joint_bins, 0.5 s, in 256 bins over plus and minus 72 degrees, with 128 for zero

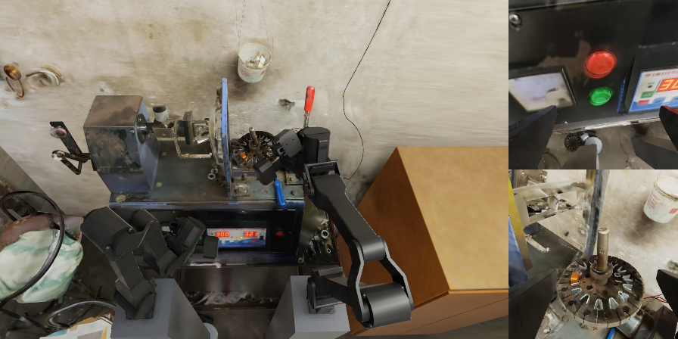R joints 9 68 41 2 -23 -19, 357 -108 215, 77 51 -38, 60 -79 15, 85. L joints -39 98 4 36 -19 -26, 210 131 -63, 60 -7 -80, -13 -99 -1, 86. Camera -175 -29 871, 57 -4 -82, -3 -100 3

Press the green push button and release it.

done
